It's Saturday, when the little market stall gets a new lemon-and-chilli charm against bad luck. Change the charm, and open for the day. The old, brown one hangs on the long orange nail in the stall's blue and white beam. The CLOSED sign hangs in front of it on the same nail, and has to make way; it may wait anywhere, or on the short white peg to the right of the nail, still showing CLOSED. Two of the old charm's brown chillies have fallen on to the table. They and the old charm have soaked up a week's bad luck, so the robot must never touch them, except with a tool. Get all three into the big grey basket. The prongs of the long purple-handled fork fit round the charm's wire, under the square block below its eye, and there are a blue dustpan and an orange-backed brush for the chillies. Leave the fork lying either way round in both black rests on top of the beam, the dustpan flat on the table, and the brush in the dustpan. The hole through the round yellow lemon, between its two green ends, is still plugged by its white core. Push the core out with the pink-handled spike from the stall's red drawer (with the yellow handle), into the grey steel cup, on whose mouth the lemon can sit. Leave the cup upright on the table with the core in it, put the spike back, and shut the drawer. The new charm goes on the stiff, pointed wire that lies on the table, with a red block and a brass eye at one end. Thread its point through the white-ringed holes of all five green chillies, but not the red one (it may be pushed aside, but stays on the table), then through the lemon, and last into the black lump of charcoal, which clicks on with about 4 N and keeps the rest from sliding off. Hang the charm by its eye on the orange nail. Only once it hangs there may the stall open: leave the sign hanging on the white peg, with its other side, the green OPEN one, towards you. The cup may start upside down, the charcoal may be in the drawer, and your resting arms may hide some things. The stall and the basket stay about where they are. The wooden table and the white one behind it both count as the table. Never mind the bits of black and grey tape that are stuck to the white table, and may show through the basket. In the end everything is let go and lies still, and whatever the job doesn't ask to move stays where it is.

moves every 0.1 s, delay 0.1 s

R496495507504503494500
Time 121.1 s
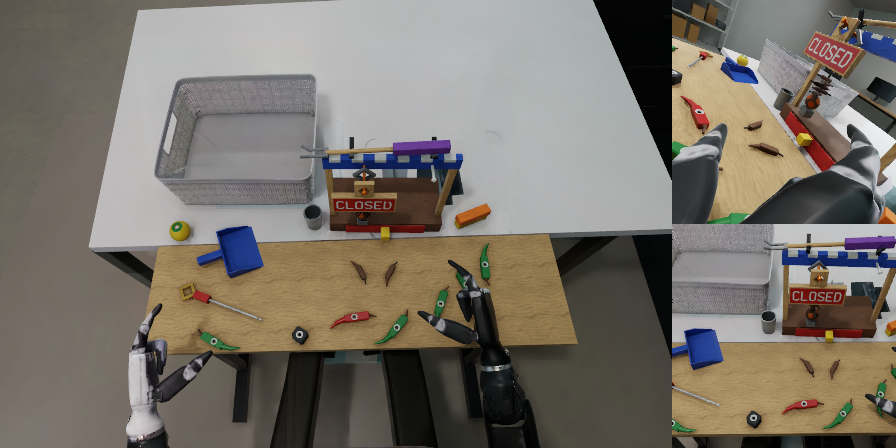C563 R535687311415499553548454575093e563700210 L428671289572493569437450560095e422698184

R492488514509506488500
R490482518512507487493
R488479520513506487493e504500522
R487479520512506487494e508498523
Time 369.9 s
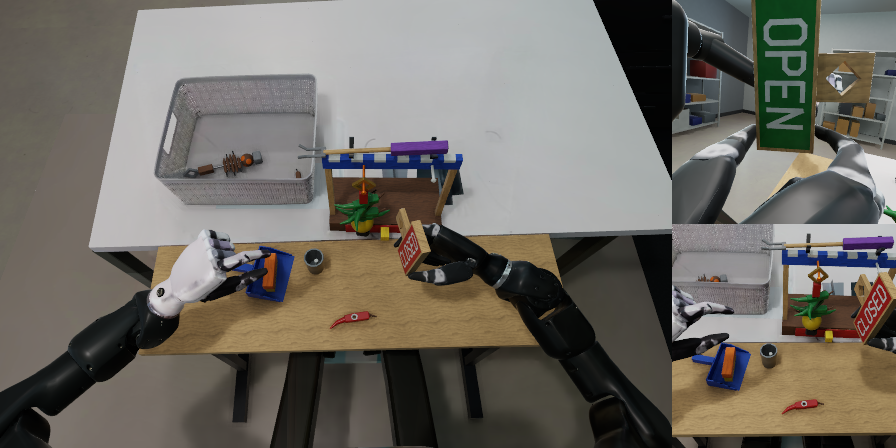C563 R518652312411476462464488593046e596674253 L462649310591530529526405517043e378650251

R505502504507508495490 L468504499
R507502504507509494490 L462508499501499503500
R505501502504505496490 L476501501502497505500
R503500499 L491499501501499503500
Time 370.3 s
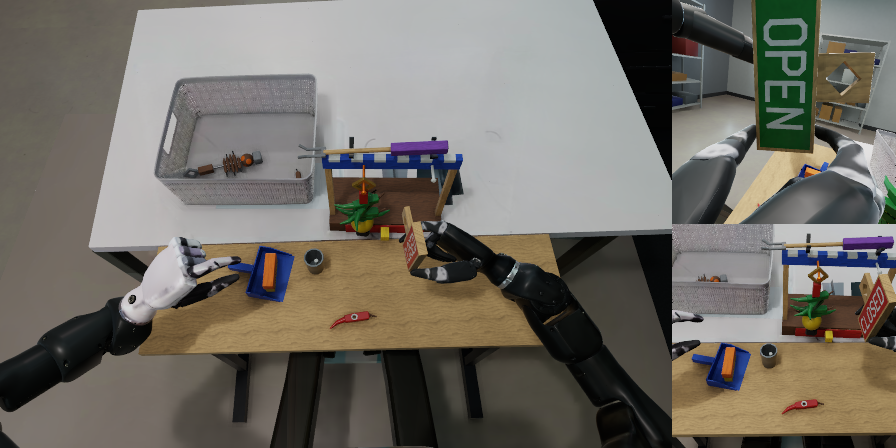C563 R520653314406485470472482594045e597673252 L450651309590531531526405517044e374636253

hold
hold
hold
hold
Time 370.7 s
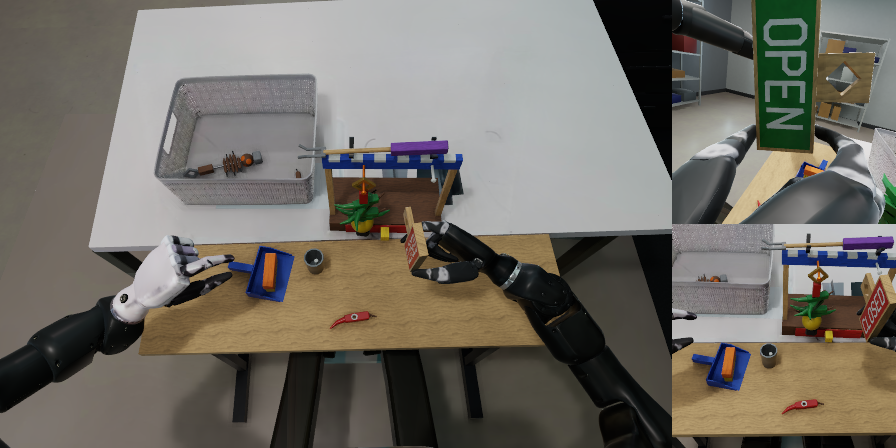C563 R520653314406485470473482594045e598673251 L449651309589532532528405516044e373633252

R502501502503503498490
R504502504505506496490
R505501504505506496490
R505501503505506496490
R506502505508509494490
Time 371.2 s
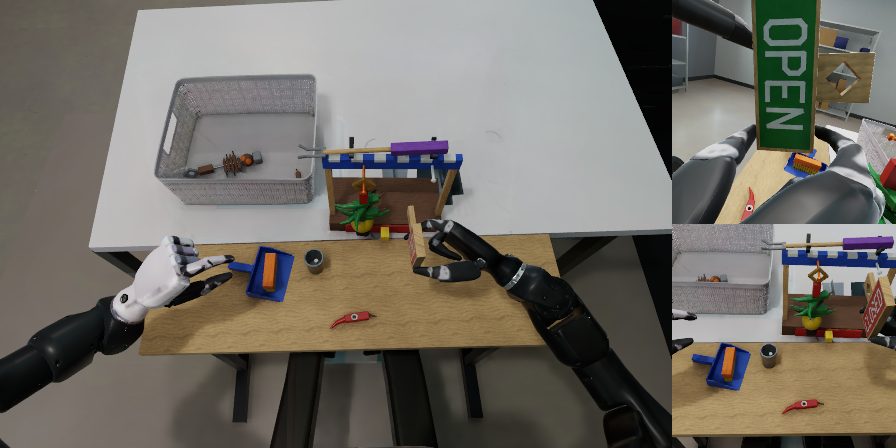C563 R521654315403493477479477595045e599672250 L449651309589532532528405516044e373633252

R507504507510511492490
R508504507511512491490
R508504507510512491490
R508504506510512491490
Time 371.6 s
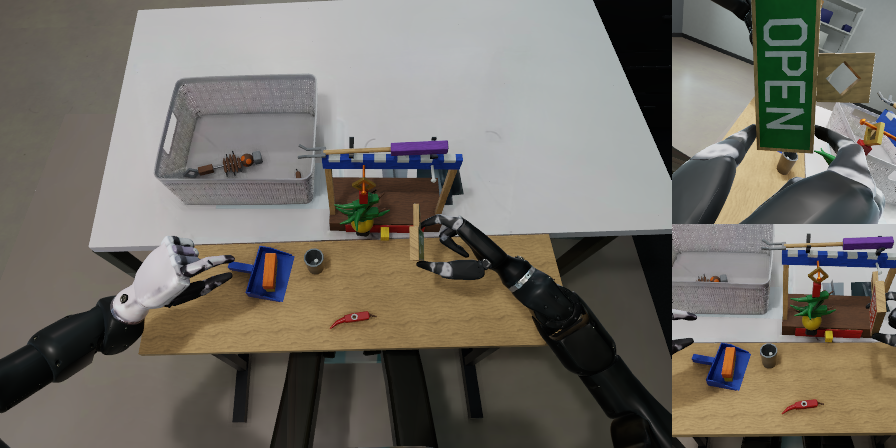C563 R524655319401507493491464593045e601672248 L449651309589532532528405516044e373633252

R508505507510512491490
R508505507510512491490
R508505507510512491490
R508504507510512492490
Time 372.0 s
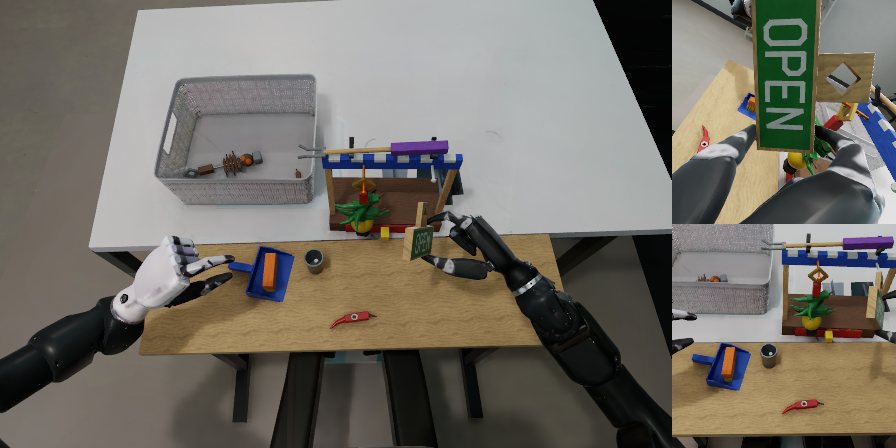C563 R527657322403520513501450587045e602672245 L449651309589532532528405516044e373633252

R508505507510512492490
R507505507510512492490
R506506507510512492490
R505506506510512492490
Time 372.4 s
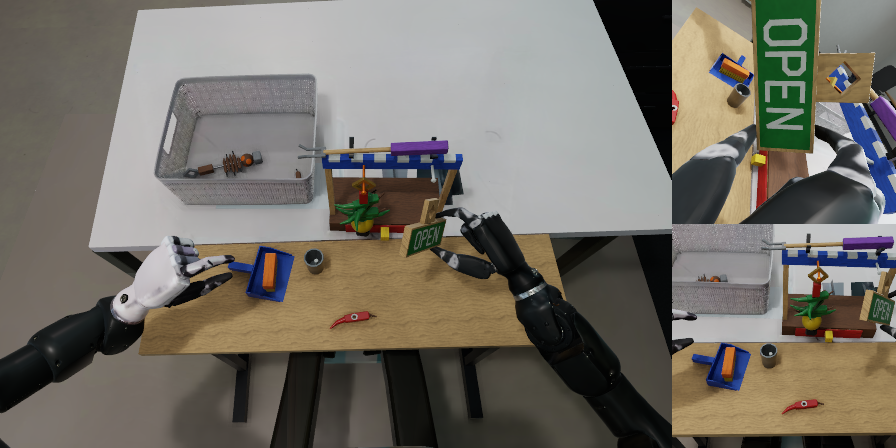C563 R532658326411529535509435576045e602674243 L449651309589532532528405516044e373633252

R504507506509512492490
R505506507509512492490
R505506507510512492490
R505506507510512492490e484517494
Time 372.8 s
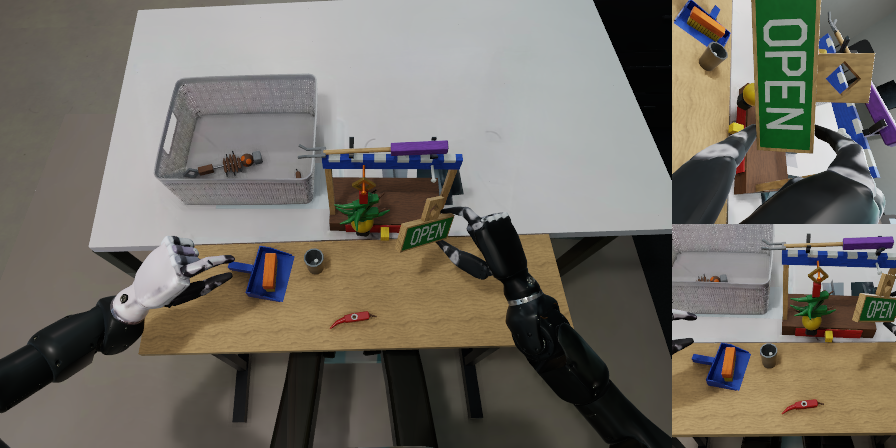C563 R535660329424533556512423563045e600677241 L449651309589532532528405516044e373633252

R504507507509511492490e480520493
R505508508509512493490
R506509509509513493490
R506508509509513493490
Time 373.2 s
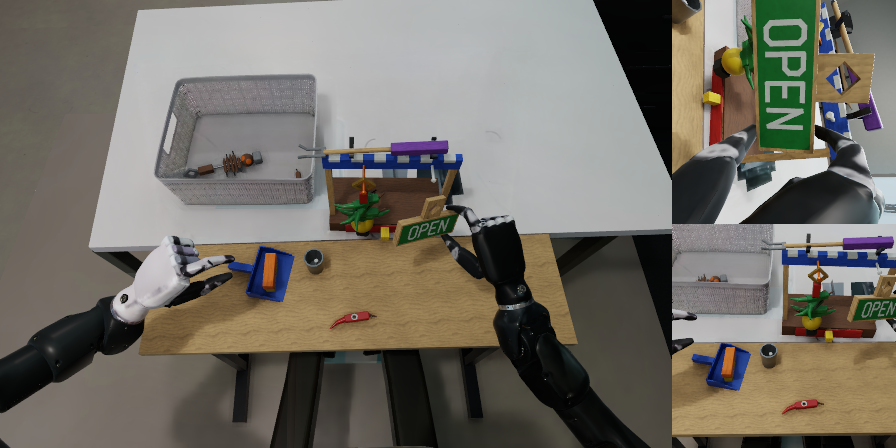C563 R538661332440532573510412547045e594683240 L449651309589532532528405516044e373633252

R505508509509512492490e472520494
R505508509509512492490e468522493
R505511509508512494490
R505510509509512494490
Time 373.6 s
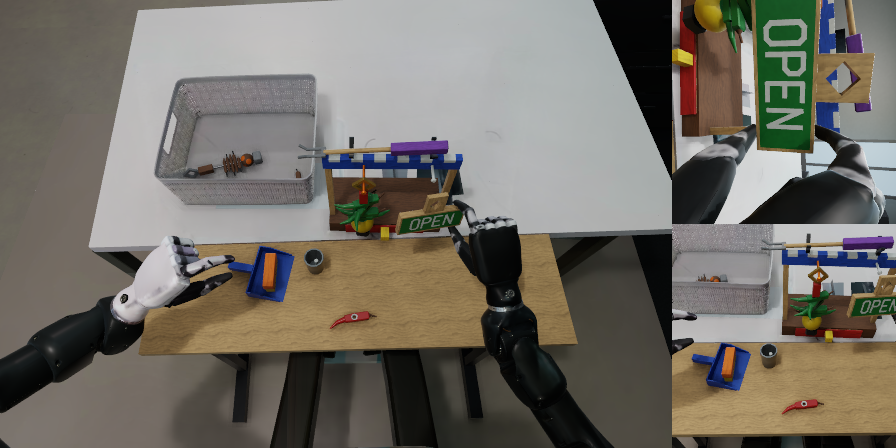C563 R541663336459526587504405531045e585689238 L449651309589532532528405516044e373633252

R506508511510513493490e470514500
R503506514506508496490e470512503
R499505513
R499502512500501500490
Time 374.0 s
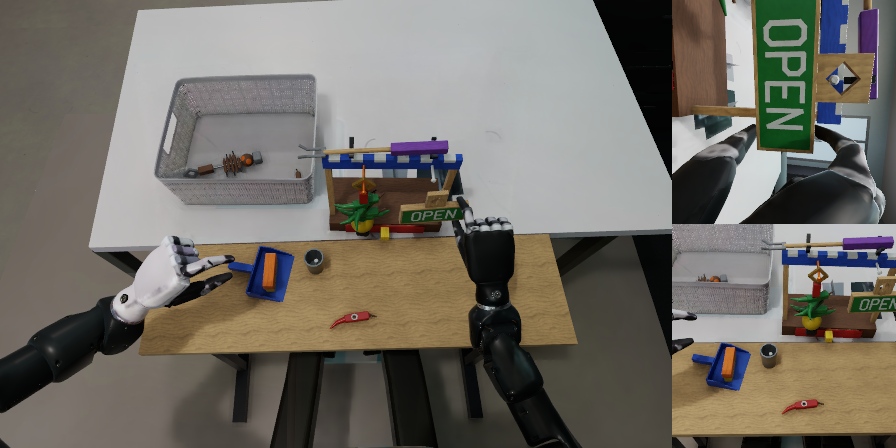C563 R543666340473519594500402520046e576693239 L449651309589532532528405516044e373633252

R499497510e483504506
R499496510502501500490e479505505
R499499509
R498500509
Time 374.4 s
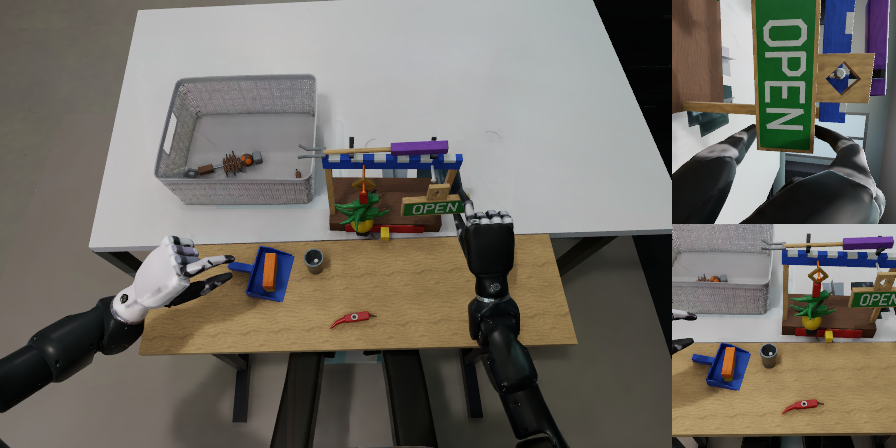C563 R544666343475519595499402519046e571694240 L449651309589532532528405516044e373633252

R499498508501500499490
R499497505e488502504
R498497503e488503501
R498500502
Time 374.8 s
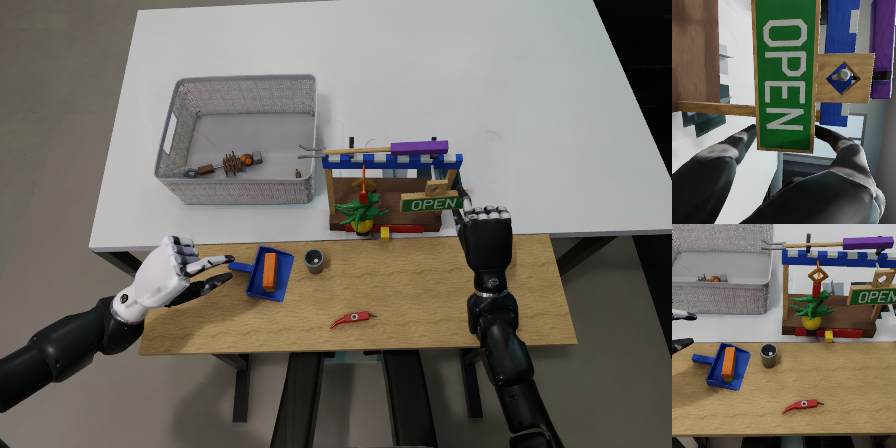C563 R544666346476518595497402518046e569694242 L449651309589532532528405516044e373633252

R498501501
hold
hold
R497500505
R496500509
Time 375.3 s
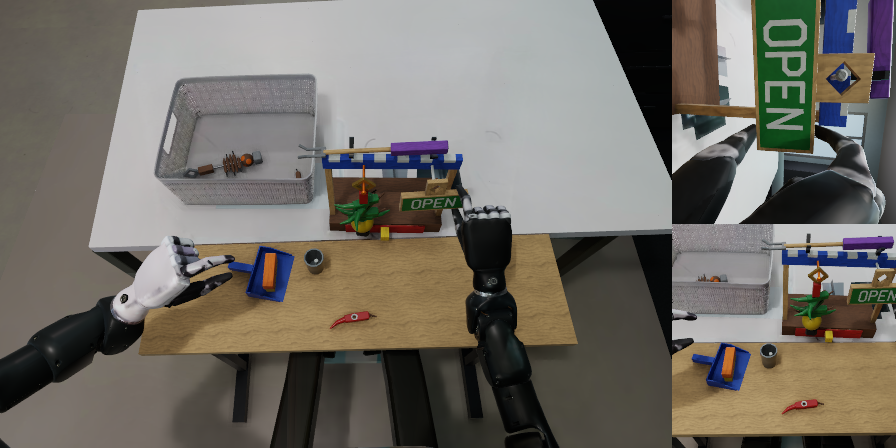C563 R544666346476518595498402518046e567694242 L449651309589532532528405516044e373633252

R497499513
R498498513
R500498509e490499508
R500499508e490500506
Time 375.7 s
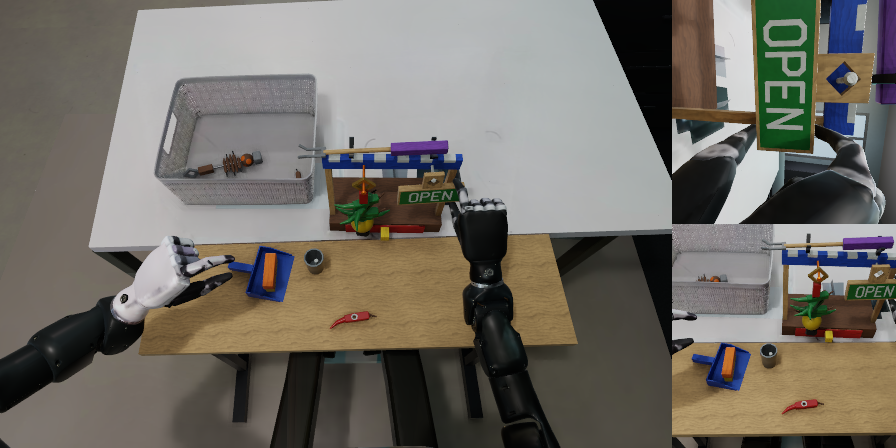C563 R543667350476519595498402518046e566693246 L449651309589532532528405516044e373633252

R500501508
R499501508
R499501505
R499504502
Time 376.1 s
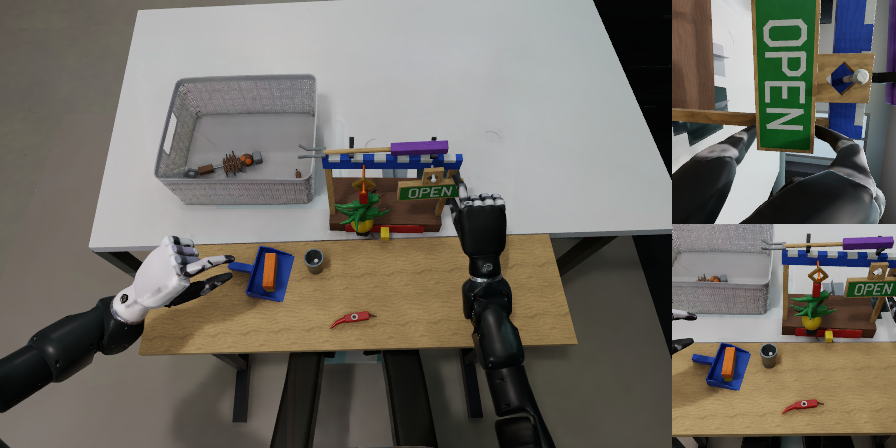C563 R543668353476519595498402519046e564693248 L449651309589532532528405516044e373633252

R500506501
R500505500
R500504500
R500503500
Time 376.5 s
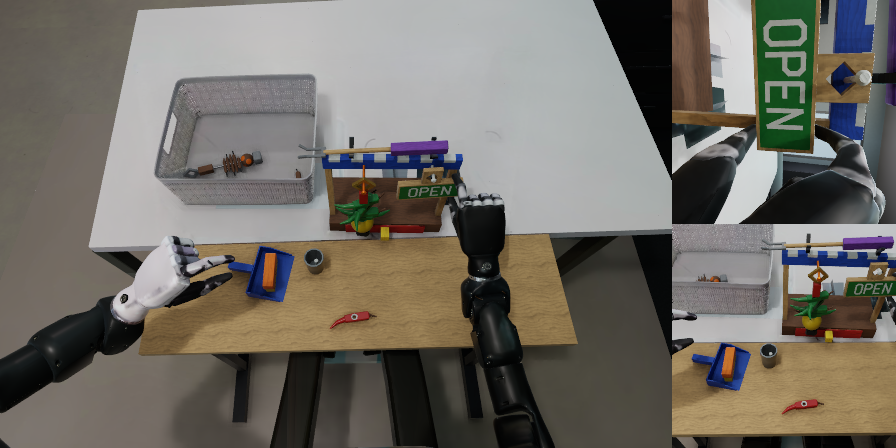C563 R543668353475517595498401517046e563693248 L449651309589532532528405516044e373633252

R500503500
R500503500
R500502501
R500502501
R500502500
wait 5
R500501500499500500520
R500501500500500500520
R501501500500501500516
R500498500501500501505
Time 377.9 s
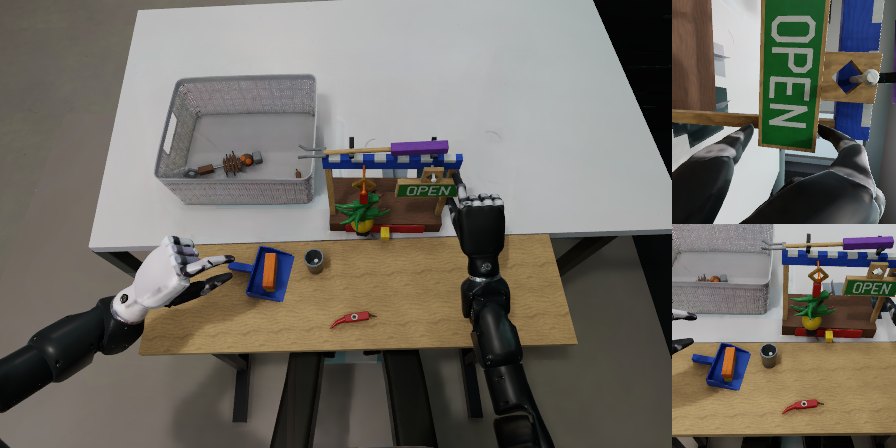C563 R543669353476518595498402518054e563693248 L449651309589532532528405516044e373633252

R499497500
R499497500
R499498500
R500498500
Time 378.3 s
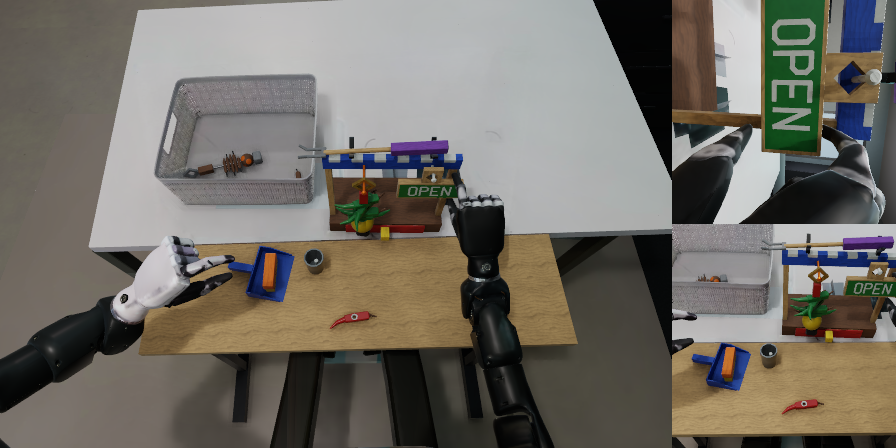C563 R543669353476518595499402518055e563693247 L449651309589532532528405516044e373633252

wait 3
R503497487
R507495473
R512497465499501499505
R517502463499501499505
R515503471
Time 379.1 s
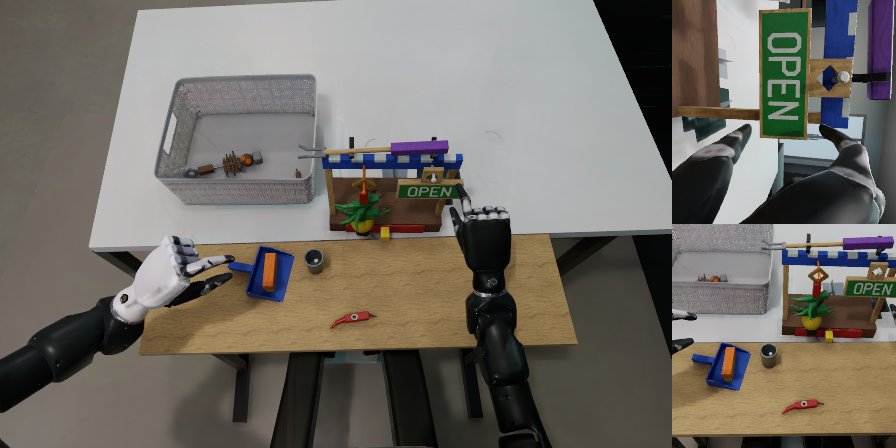C563 R544666344474517595499401517057e565696240 L449651309589532532528405516044e373633252

R516505472498501500506
R517503470498501500506
R518503470499501499505
R512505480
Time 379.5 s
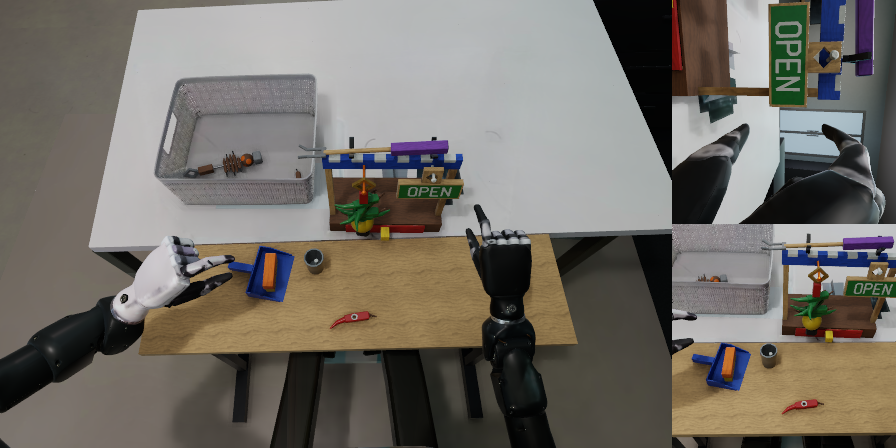C563 R550666333475517595500401517060e569697229 L449651309589532532528405516044e373633252

R510505483499500499506
R509502483500499500506
R510501484500500500505
R508502487
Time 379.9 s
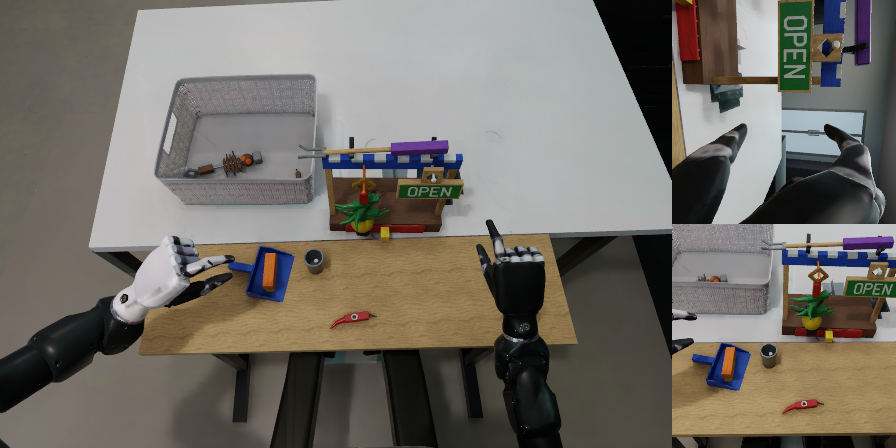C563 R554667326475517595500402518064e572698222 L449651309589532532528405516044e373633252

R506501489
R505501491
R504500491
R504500492
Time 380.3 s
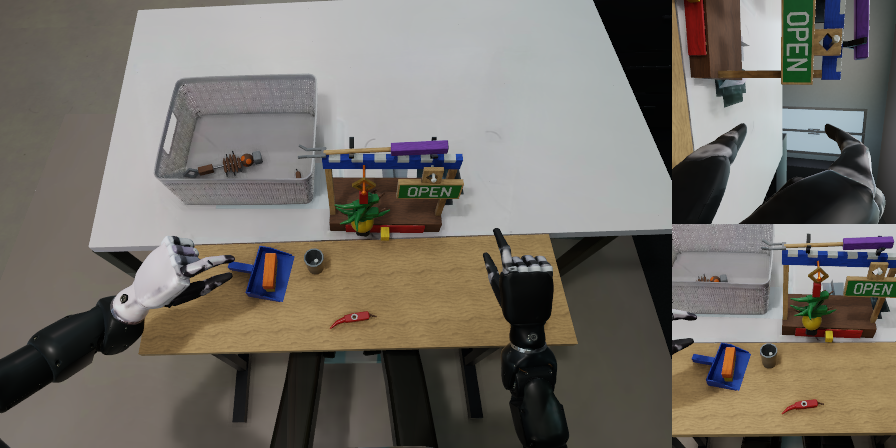C563 R556667323475517595500402518065e574697218 L449651309589532532528405516044e373633252

R504500492
R504500493
R503500495
R501500498
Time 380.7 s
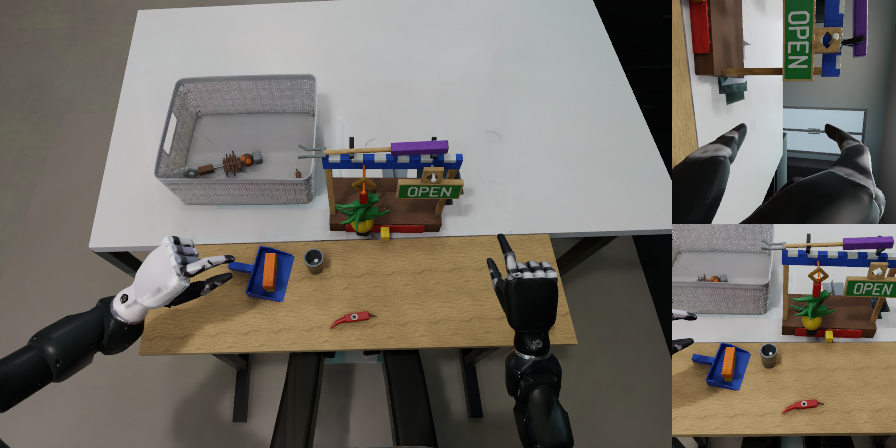C563 R557667320476518595500402518065e575697216 L449651309589532532528405516044e373633252

hold
hold
hold
hold
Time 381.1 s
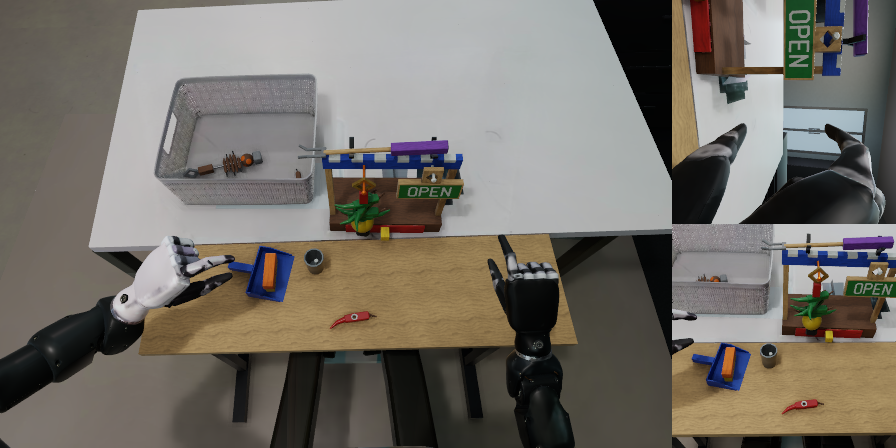C563 R557667320476518595500402518065e575697216 L449651309589532532528405516044e373633252

hold
hold
hold
hold
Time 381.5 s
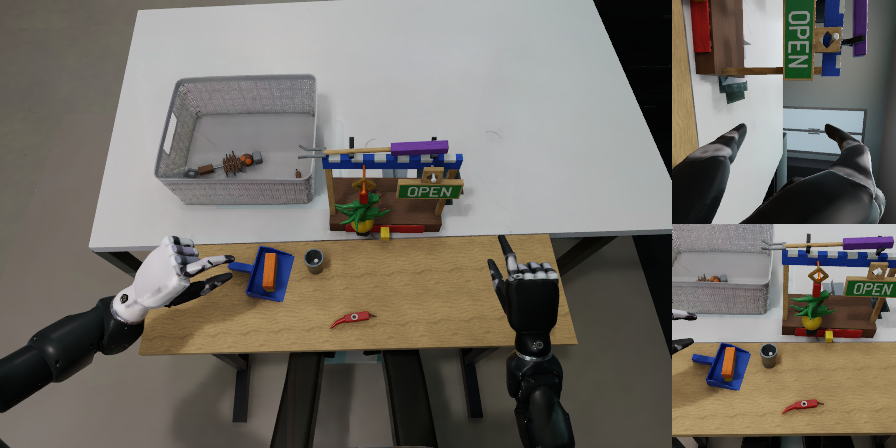C563 R557667320475518595500402518065e575697216 L449651309589532532528405516044e373633252

hold
hold
hold
hold
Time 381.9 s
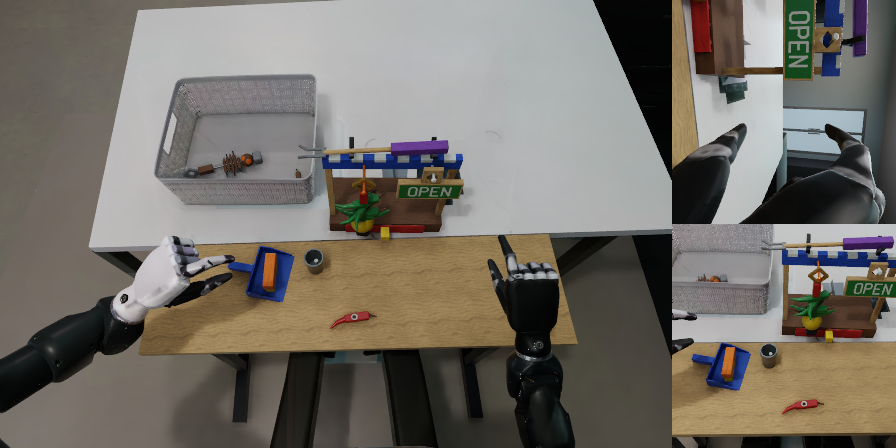C563 R557667320475518595500402518065e575697215 L449651309589532532528405516044e373633252

done
